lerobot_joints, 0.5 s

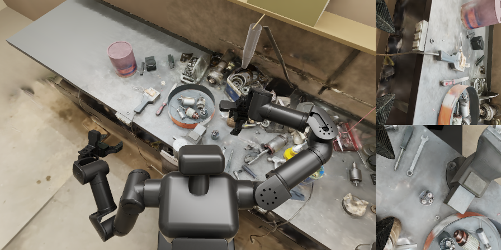R joints -115 -57 112 -118 -47 50 52, 423 -180 180, 0 26 -97, 100 0 0, 95. L joints 18 21 46 -132 -4 54 -69, 379 448 142, 76 -30 -58, -37 -93 -2, 95. Camera -191 18 1293, 49 2 -87, 1 -100 -2
{"right_j1.pos": -114.7, "right_j2.pos": -56.5, "right_j3.pos": 111.6, "right_j4.pos": -118.4, "right_j5.pos": -46.8, "right_j6.pos": 50.2, "right_j7.pos": 52.2, "right_grip.pos": 100, "left_j1.pos": 17.9, "left_j2.pos": 21.5, "left_j3.pos": 46.4, "left_j4.pos": -131.6, "left_j5.pos": -3.6, "left_j6.pos": 54.2, "left_j7.pos": -69.1, "left_grip.pos": 100}

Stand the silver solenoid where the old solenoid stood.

{"done": true}
